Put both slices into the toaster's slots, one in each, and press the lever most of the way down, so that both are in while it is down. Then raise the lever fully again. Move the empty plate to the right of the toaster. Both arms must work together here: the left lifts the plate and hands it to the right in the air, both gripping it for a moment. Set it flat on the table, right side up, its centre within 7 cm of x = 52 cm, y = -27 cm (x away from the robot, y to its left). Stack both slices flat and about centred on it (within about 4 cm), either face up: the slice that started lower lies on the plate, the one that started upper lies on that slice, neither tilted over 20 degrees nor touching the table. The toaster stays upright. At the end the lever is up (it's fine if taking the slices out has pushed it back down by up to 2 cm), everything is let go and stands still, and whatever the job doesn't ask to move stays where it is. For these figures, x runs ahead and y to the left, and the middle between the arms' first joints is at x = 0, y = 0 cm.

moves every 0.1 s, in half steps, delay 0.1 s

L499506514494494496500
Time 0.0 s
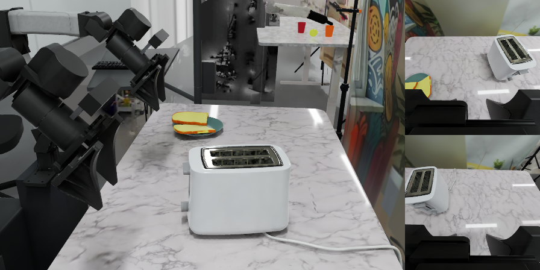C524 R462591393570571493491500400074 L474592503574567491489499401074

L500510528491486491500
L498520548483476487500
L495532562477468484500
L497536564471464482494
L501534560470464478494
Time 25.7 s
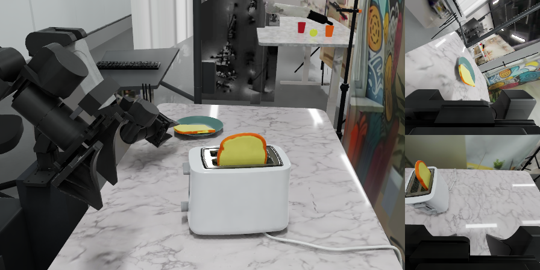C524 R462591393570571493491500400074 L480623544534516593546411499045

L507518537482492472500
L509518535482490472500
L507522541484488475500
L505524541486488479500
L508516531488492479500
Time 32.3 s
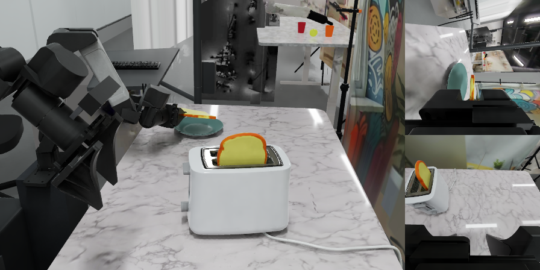C524 R462591393570571493491500400074 L487618569527521594516403517008

L500500500
hold
L506488480506508506492
L513476461509514513492
L519458435514522521492
L525450416518528528492
L523448408521532534492
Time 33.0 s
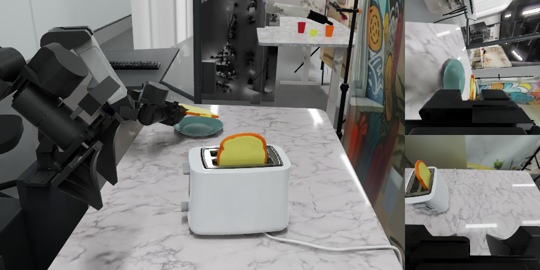C524 R462591393570571493491500400074 L490613563534518592521403511008

L521452409525530540492
L521454411527530542492
L521456411527532542492
L519456411527532542492
L519458411527532542492
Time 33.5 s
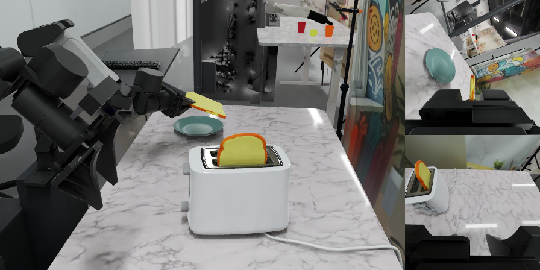C524 R462591393570571493491500400074 L497600542552512584538408490008

L521458407527534542492
L522460405527536542492
L520464403527538542492
L518466403527538542492
L518468403529540542492
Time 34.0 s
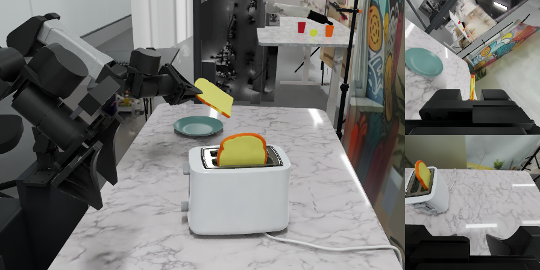C524 R462591393570571493491500400074 L503586523568511573549419467008

L518468403529540542492
L515474407527538540492
L515484411527536538492
L514506429523530536492
L516520429525532538492
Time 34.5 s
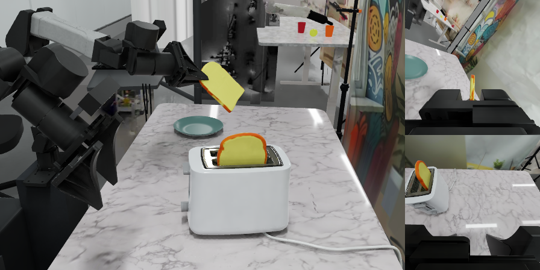C524 R462591393570571493491500400074 L507572504581513557549433445008

L516524425527532540492
L516522431523528534492
L516514423524532532492
L514514421526534532492
L513518433524528530492
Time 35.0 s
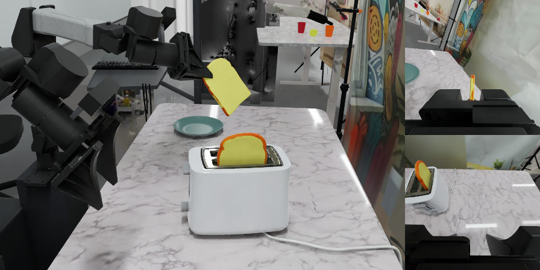C524 R462591393570571493491500400074 L509568491588519544547447429008

L514520425526532530492
L514524421527536534492
L513530437522528528492
L512534431524532530492
L508540426529534532492
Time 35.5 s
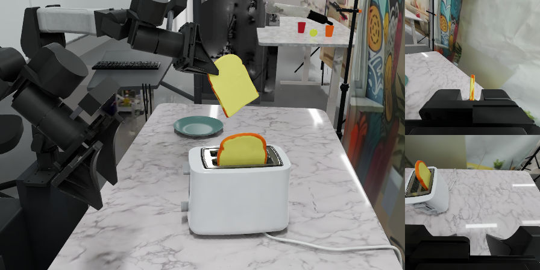C524 R462591393570571493491500400074 L512563478592525530538461416008

L515538413531540535492
L511542409531542533492
L505548434528532528492
L500556446526528528492
L502556452524524526492
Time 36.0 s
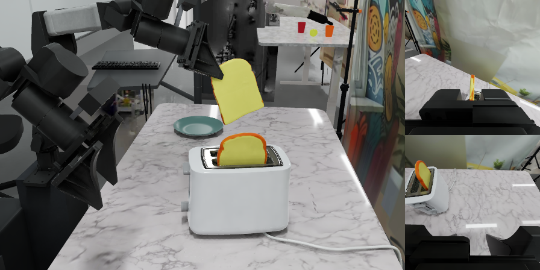C524 R462591393570571493491500400074 L514562464593532515524477406008

L506552450522524522492
L504550452520522520492
L503548462517518517492
L503546468515514515492
L504544470513514515492
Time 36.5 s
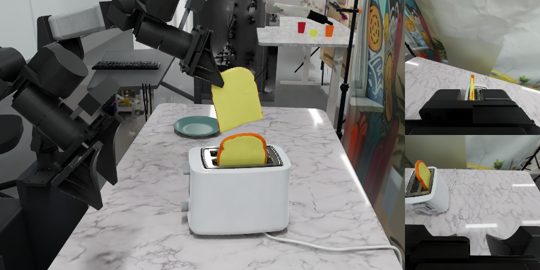C524 R462591393570571493491500400074 L514565458592538508514487402008

L505544468513512513492
L507544464511514513492
L505546464513514513492
L506544470511512513492
L506540476509508511492
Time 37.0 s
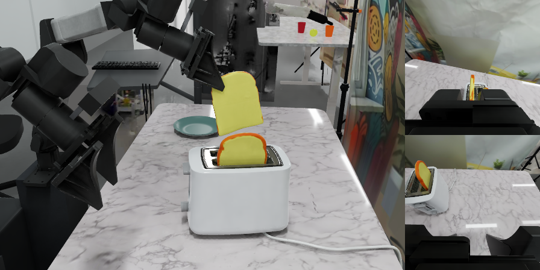C524 R462591393570571493491500400074 L514566455591540505509492401008

L503540482507506511492
L503538484505504508492
L503538482505504508492
L505536482505504508492
L505534484505504508492
